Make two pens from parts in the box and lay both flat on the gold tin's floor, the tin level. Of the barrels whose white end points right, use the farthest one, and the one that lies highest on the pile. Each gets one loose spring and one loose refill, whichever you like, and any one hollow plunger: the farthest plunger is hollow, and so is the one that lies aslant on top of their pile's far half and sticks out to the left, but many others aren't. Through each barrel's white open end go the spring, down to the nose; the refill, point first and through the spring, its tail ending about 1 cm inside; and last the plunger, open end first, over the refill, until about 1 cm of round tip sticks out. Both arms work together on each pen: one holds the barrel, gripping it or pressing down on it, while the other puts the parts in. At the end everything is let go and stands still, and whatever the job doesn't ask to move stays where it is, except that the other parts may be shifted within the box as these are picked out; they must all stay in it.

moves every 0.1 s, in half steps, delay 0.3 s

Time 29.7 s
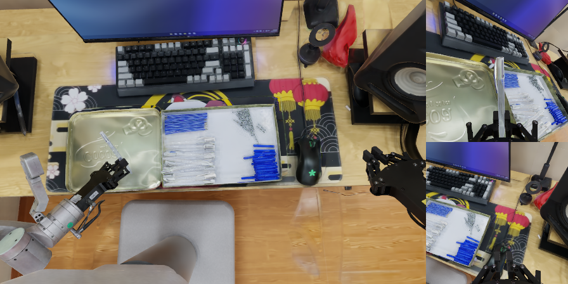C577 R563628272470560574592499539009e555609152 L440677278553534578574436477008e337613235

hold
R498502504500498498500e504500504
R493510516502492492500e515502513
R484522535503482484500e529504526
R471530552503472476500e544506544
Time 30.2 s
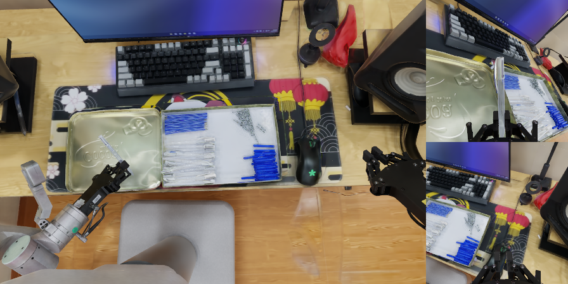C577 R563629272470561574592498539009e556609154 L440678277552533578573435478008e339617234

R459536564504464468500e555506559
R448538575508456462500e560502571
R440542577510448455500e564494581
R434544574509440447500e565486591
R432546568509436441500e561476597
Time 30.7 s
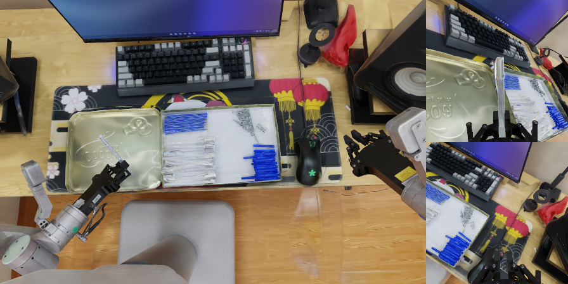C577 R557636283468565569579479557009e564609162 L440678277552533579573435478008e339617234

R433546560511432439500e555466599
R440546547509430437500e547456598
R456548534507430436500e539446594
R473544523507432438500e531440586
R491542513503438440500e522436575
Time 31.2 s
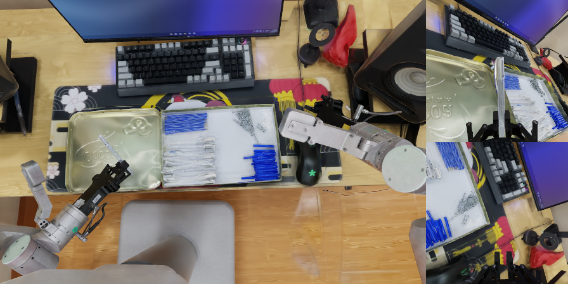C577 R541651300471578555511445583009e579602186 L440678277552533579573435478008e339617234

R506540506501444444500e514438565
R518530503499450448500e509442556
R524524499498460456500e504450544
R524512499498472468500e502460530
R516510497497484482500e499478518
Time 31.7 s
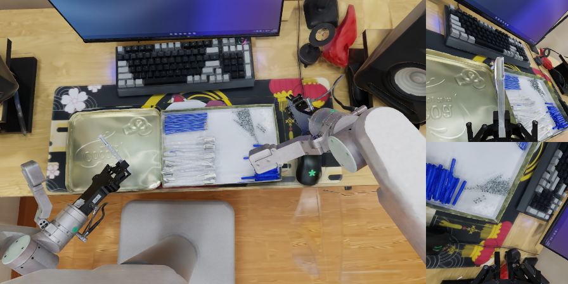C577 R539661302486588546446454571009e584590202 L440678277552533579573435478008e339617234

R508512494496494492500e500490508
R504506496
hold
hold
hold
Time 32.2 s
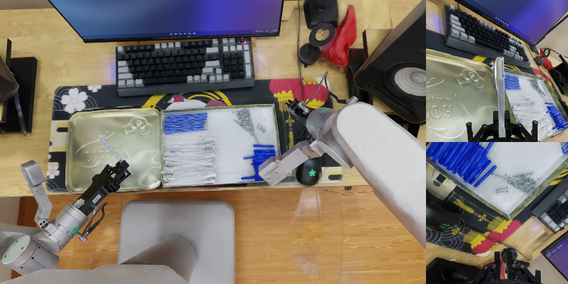C577 R543664302495590543427468560009e585583208 L440678277552533579573435478008e339617234

Re500500500
R502500502e500502498
R502500504502498500500e500502498
R502502504502494500500e500504496
R502502506502494500500e500506496
R502500508504492500500e500506496
R502502508504490500500e500508496
